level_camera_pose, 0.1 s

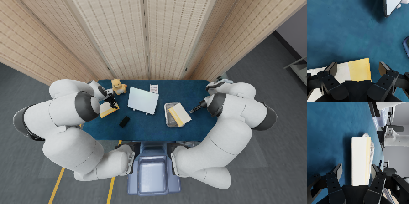R 366 832 232, -78 45 -43, -39 -89 -22, 60. L -407 855 314, 30 93 -22, 39 -33 -86, 85. Camera 884, -1 93 38, 100 1 0
R591708308422545457461411478060 L398714329530593478539467414085

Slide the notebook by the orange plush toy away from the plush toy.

R591708308422545457460411478060 L394716328532589468543456421085
